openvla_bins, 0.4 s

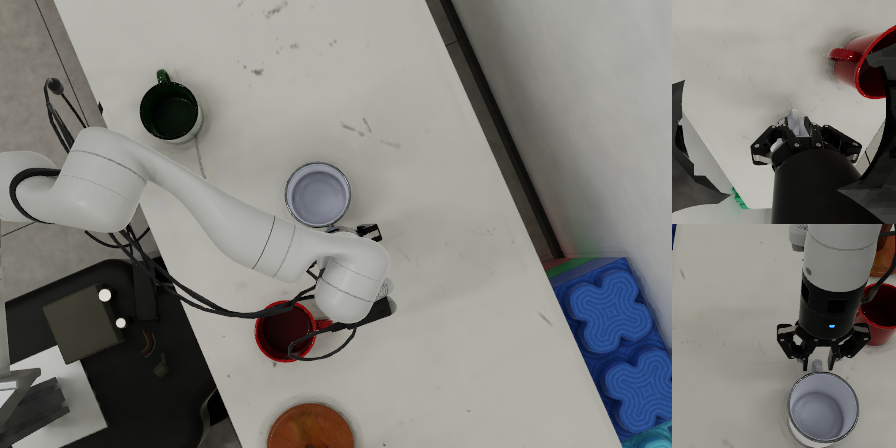R -1 27 1419, -6 -12 99, -93 36 -1, 40. Camera 1493, 0 -4 -100

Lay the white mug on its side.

127 127 133 128 128 128 101
